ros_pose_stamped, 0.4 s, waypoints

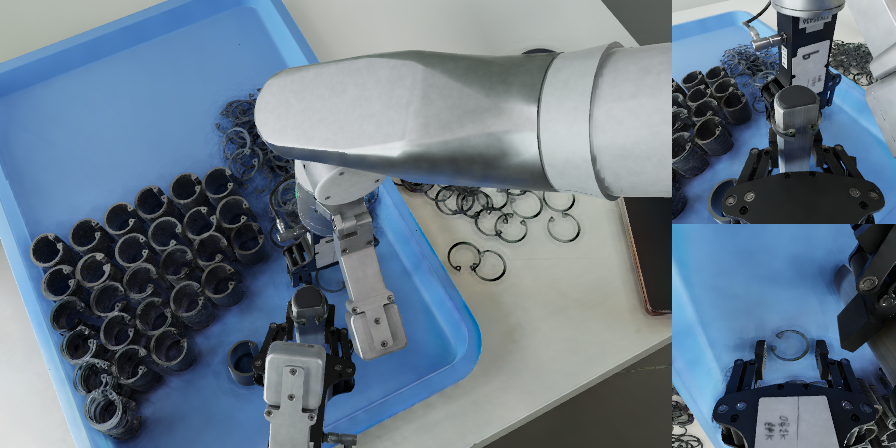R 454 -31 16, 0 0 -100, -9 100 0, 45. L 389 7 67, 91 -35 -24, -36 -93 0, 28. Camera 134 57 801, 42 -12 -90, -28 -96 0
right_pose: {position: {x: 0.4543, y: -0.0314, z: 0.0164}, orientation: {x: -0.045, y: 0.999, z: 0.002, w: 0.000}}
right_gripper: {position: 0.0448}
left_pose: {position: {x: 0.3893, y: 0.0071, z: 0.0670}, orientation: {x: 0.776, y: -0.143, z: 0.604, w: 0.112}}
left_gripper: {position: 0.0283}

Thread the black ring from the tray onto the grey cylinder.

right_pose: {position: {x: 0.4529, y: -0.0319, z: 0.0098}, orientation: {x: -0.040, y: 0.999, z: 0.001, w: -0.001}}
right_gripper: {position: 0.0426}
left_pose: {position: {x: 0.3893, y: 0.0069, z: 0.0670}, orientation: {x: 0.772, y: -0.141, z: 0.609, w: 0.111}}
left_gripper: {position: 0.0000}
